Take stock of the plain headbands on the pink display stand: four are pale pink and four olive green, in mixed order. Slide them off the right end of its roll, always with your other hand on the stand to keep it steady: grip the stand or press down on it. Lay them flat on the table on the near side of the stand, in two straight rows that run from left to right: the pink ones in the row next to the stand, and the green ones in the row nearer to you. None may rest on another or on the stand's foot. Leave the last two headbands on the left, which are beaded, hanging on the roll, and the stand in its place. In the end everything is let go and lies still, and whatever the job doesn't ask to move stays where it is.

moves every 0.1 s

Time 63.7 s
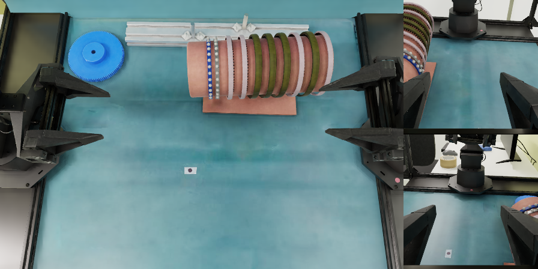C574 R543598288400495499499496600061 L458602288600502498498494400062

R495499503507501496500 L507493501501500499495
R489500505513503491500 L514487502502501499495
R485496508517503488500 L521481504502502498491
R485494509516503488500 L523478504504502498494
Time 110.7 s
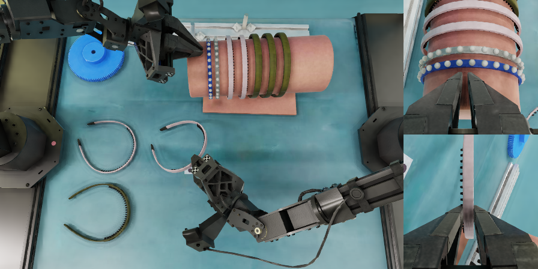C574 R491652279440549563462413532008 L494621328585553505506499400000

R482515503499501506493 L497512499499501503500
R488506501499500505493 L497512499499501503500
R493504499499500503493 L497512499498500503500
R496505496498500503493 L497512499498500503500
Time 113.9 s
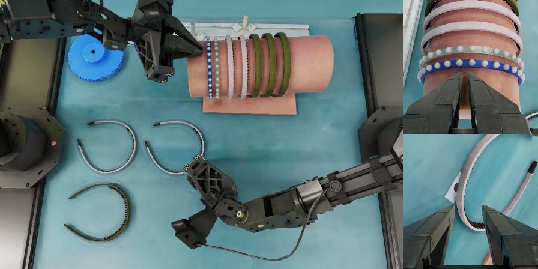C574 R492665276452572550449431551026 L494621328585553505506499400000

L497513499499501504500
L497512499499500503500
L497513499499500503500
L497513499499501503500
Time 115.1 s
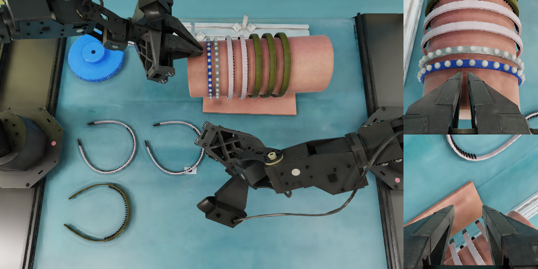C574 R505642287464584541419450530026 L494621328585553505506499400000

R543476535500489481500 L497513499499501503500
R543477536500489481500 L497513499498500503500
R543477535500489480500 L497512499498500503500
R543477535499489480500 L497513499499500504500
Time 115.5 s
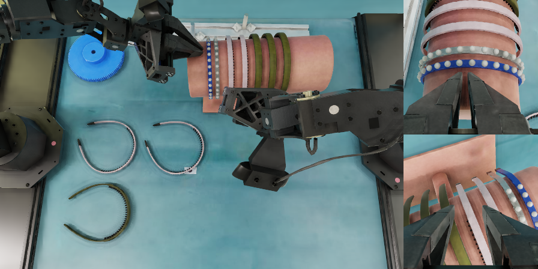C574 R520628303479590538405472513026 L494621328585553505506499400000

R542477534499489480500 L497512499499501503500
R539475535500489481500 L497513499499501503500
R538474534500488482500 L497512499499501503500
R537474535500488481500 L497512499499500503500
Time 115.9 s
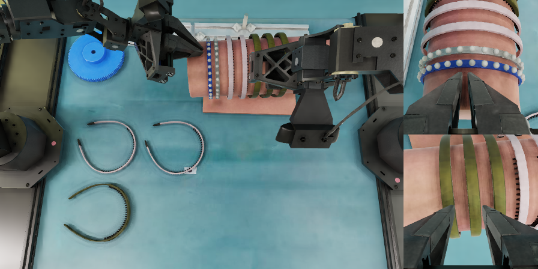C574 R534616316493593537400494497026 L494621328585553505506499400000

R523486522499493487500 L497512499499500503500
R510497509499498494500 L497513499499500503500
R500505499499499497500 L497513498499501503500
R498507498499499497500 L497512499499501503500
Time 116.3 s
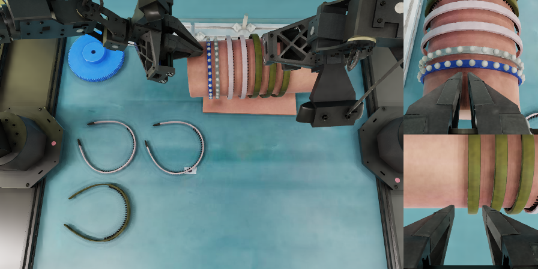C574 R539612321497593537400499494026 L494621328585553505506499400000

R498507498499499497500 L497512499499501503500
R498507498499499497500 L497513499499500504500
R498506498 L497512499499500503500
R498505499 L496513499499501504500
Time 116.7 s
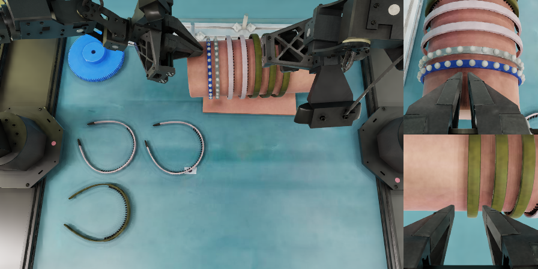C574 R539614321499593536400501494026 L494621328585553505506499400000

R498503499 L496513499499501503500
L497513499499501503500
L496513499499501503500
L497512499499501503500
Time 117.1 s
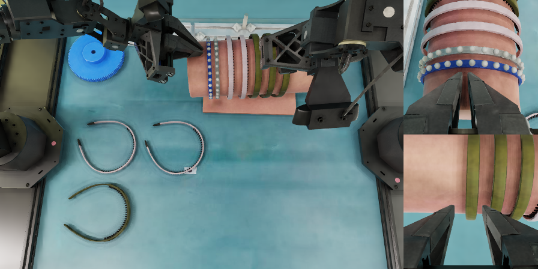C574 R538614320499593536400502493026 L494621328585553505506499400000

L497513499499500504500
L497512499499500503500
L497512499499501503500
L496513499499501503500
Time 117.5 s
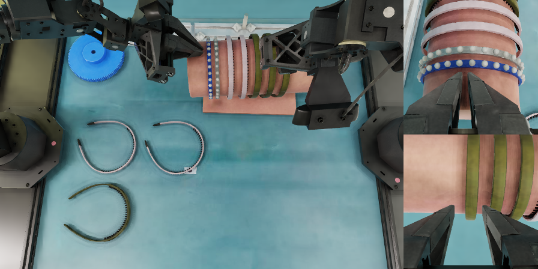C574 R538614320499593536400502493026 L494621328585553505506499400000

R500509504 L497512499499501503500
R500518507500502500500 L497513499499500504500
R502525509 L497513499498500504500
R504528511 L496513499499501503500
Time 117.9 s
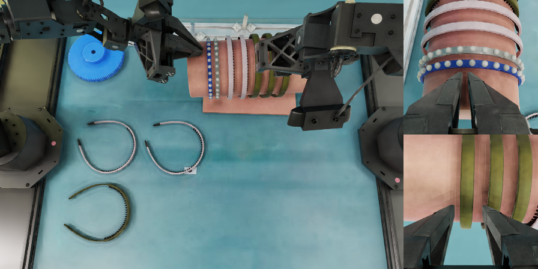C574 R537619321498593536400501492026 L494621328585553505506499400000

R505520509 L497512499499501503500
R505511505 L497513499499501503500
R505506503 L497512499499501503500
R505505503 L496513499499500503500
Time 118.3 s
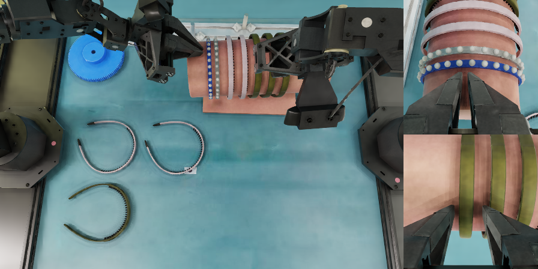C574 R537621322498593536400501492026 L494621328585553505506499400000

R505505503 L497512500499500503500
R505505503 L497512499499500503500
R504503502500501500474 L497513499499501504500
R503503502500501500474 L497512499499501503500
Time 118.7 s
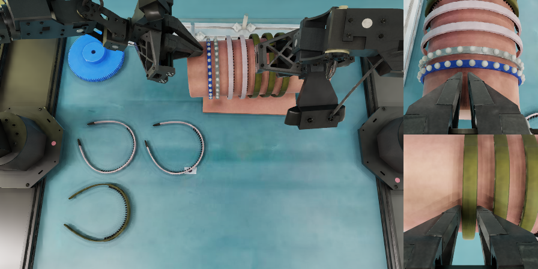C574 R538622323499593536400501493013 L494621328585553505506499400000

R502503502500501499487 L496513499499501503500
R501502501500501499490 L496513499499501503500
R501502501500501499490 L497513499499500504500
R502502501500500499490 L497513499498500504500
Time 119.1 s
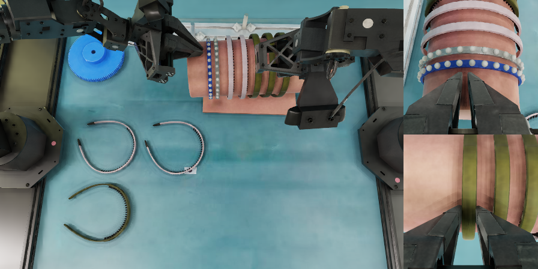C574 R538622323499593536400501494011 L494621328585553505506499400000

R509499501 L497512499499501503500
R517496501 L497512499500501503500
R530496502 L497513499499501503500
R539495502 L497513499499501503500
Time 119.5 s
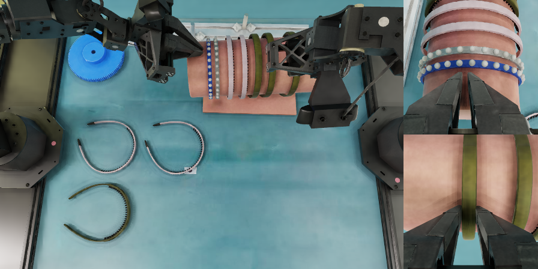C574 R545622323500593536400502494011 L494621328585553505506499400000

R541496502 L496513499499500503500
R540496501 L497512499499500503500
R540497501 L497513499499500504500
R540497500 L496512499499501503500
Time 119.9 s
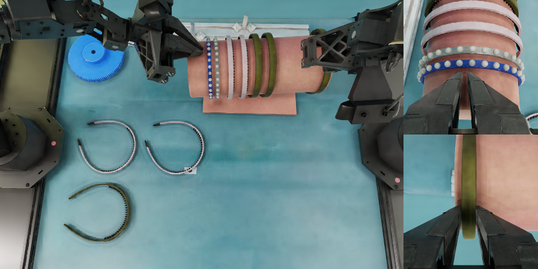C574 R559621324500593536400502495011 L494621328585553505506499400000

R538497497500499501490 L497512499499501503500
R535497494500499502490 L497512499499501503500
R527497485500499503490 L496513499499500504500
R521496478499499505490 L496513499498501504500
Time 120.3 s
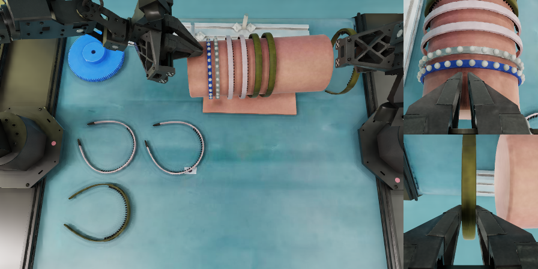C574 R571620323498593536400500496011 L494621328585553505506499400000

R512495468499499507490 L497512499499501503500
R507494461499499508490 L497512499499501503500
R503494457498498508490 L497512499499501503500
R504494457498498507490 L497512499499501503500
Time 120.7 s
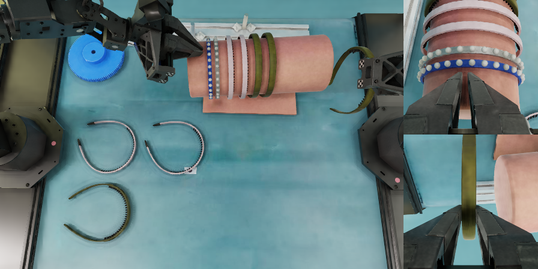C574 R575618310489593535401488499011 L494621328585553505506499400000

R503494458499498507490 L497512499499501503500
R503494458499498508490 L497512499499501503500
R500496460499498508490 L497513499499500503500
R498497462499498508490 L497513499499500503500
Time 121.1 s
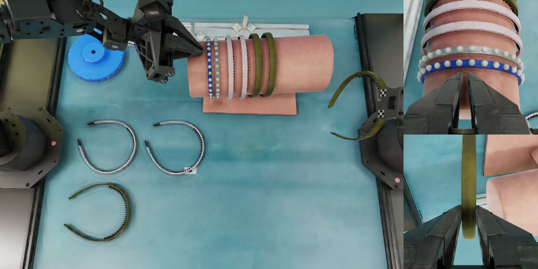C574 R576616296479592533403477500011 L494621328585553505506499400000

R494498465500498508490 L497513499499501503500
R491499466500498508490 L497512499499501503500
R487502468500499508490 L497512499499500503500
R483503469500499508490 L497512499499500503500
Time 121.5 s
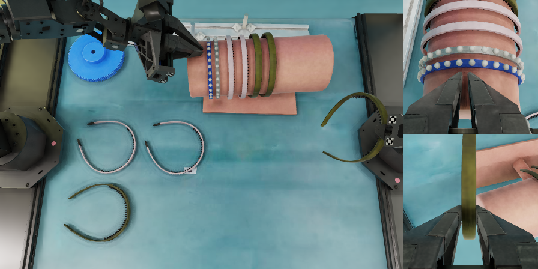C574 R574617285469589533406467502011 L494621328585553505506499400000

R478504471500499508490 L497512499499500503500
R475505472499499509490 L497512499499501503500
R471506474499499510490 L497512499499501503500
R468507475499499510490 L497512499498500503500
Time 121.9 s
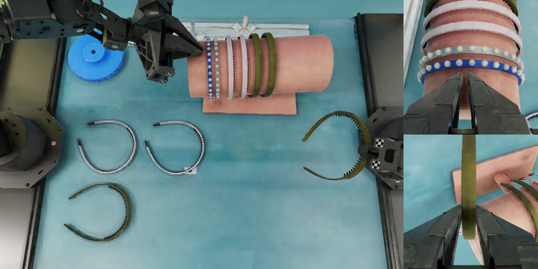C574 R566620277460586532410457504011 L494621328585553505506499400000

R465509477499499510490 L497512499498500503500
R463509479499499510490 L497512499499500503500
R461510480499499510490 L497512499499500503500
R461510481498500510490 L497512499499500503500
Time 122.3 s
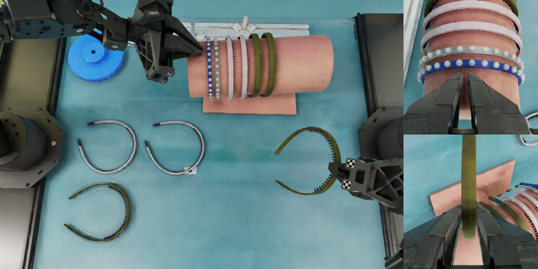C574 R554625270451581532415448504011 L494621328585553505506499400000

R460509481498500511490 L497512499499501503500
R459507480498500511490 L497512499499501503500
R458506479498500512490 L497512499499500503500
R458506479498500512490 L497512499499500503500
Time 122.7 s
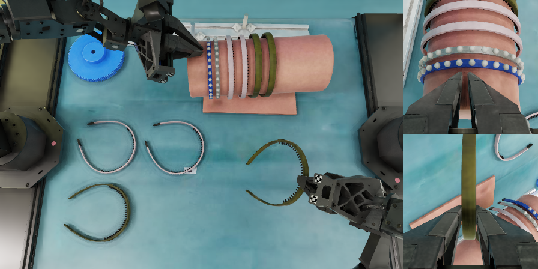C574 R541630265443576532421438506011 L494621328585553505506499400000

R459506480498499512490 L497512499498500503500
R459505479498499512490 L497512499499501503500
R459505480498500511490 L497512499499500503500
R458505479497500511490 L497512499499500503500
